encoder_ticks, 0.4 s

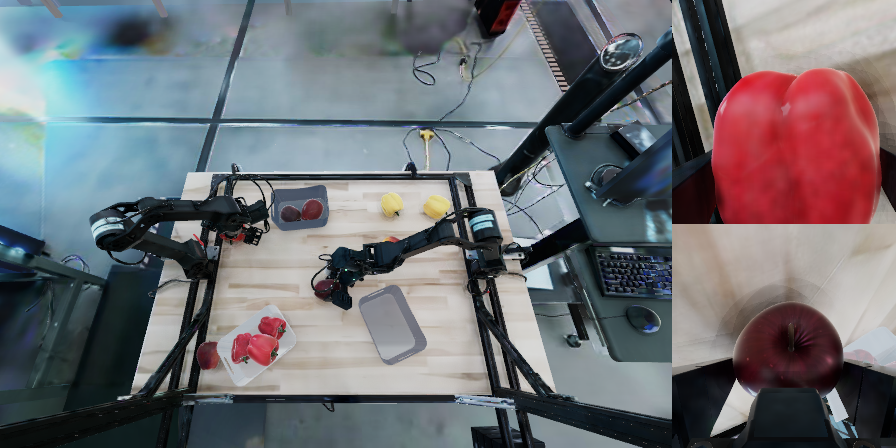R joints 2 121 67 6 -13 18, -68 47 35, -27 66 -70, -92 3 39, 69. L joints 32 79 32 -54 -24 -43, 132 377 36, 24 34 -91, -23 -89 -39, 76. Camera -254 15 932, 42 0 -91, 0 -100 -1
2072,3420,2812,2121,1898,2258,69,2415,2943,2417,1437,1780,1563,76

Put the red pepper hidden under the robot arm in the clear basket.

2072,3420,2814,2120,1898,2258,80,2412,2936,2426,1418,1781,1559,36
